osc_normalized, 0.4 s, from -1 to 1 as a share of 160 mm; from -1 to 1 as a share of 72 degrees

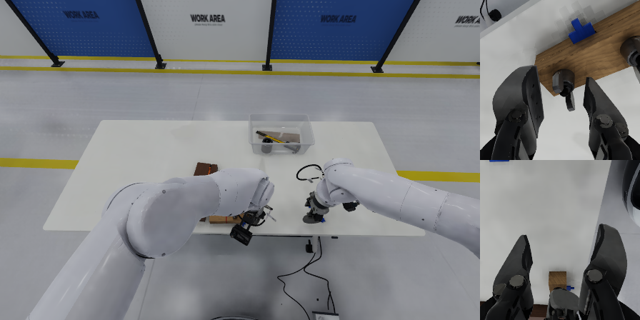R 430 -224 89, 0 7 -100, -100 -2 -1, 53. L 433 -15 45, 0 0 -100, 45 89 0, 36. Camera 174 14 808, 56 2 -83, 3 -100 -1

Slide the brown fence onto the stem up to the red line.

[0.000, 0.000, 0.000, 0.000, 0.000, 0.000, 0.09, 0.003, 0.007, 0.230, 0.005, 0.004, 0.115, -0.79]
